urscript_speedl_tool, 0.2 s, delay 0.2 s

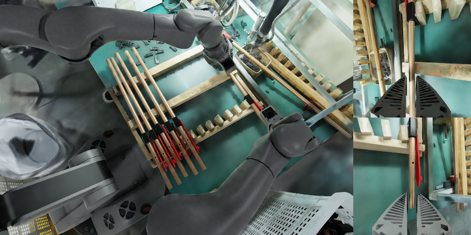R 372 785 165, 32 93 17, 82 -36 45, 26. L 200 786 468, 36 91 18, -80 41 -44, 26. Camera 850, 0 96 29, 100 0 0

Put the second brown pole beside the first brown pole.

speedl(in_tool([0.000, 0.000, 0.000, 0.00, 0.00, 0.00]), a=5) # right
rq_move(199) # right
speedl(in_tool([0.000, 0.000, 0.000, 0.00, 0.00, 0.00]), a=5) # left
rq_move(198) # left
